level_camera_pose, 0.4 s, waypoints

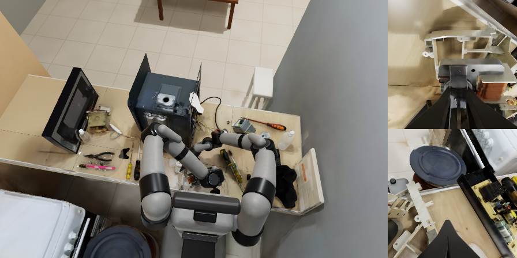R -42 1145 372, -56 59 -58, -82 -34 45, 0. L 48 1149 335, -48 86 18, -82 -38 -43, 15. Camera 1242, 2 89 46, 100 -2 0
R490786343444559442418466545000 L512787334452586518418462457015

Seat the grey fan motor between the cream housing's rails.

R489788343444559442418465544000 L512790334451585518418462458000
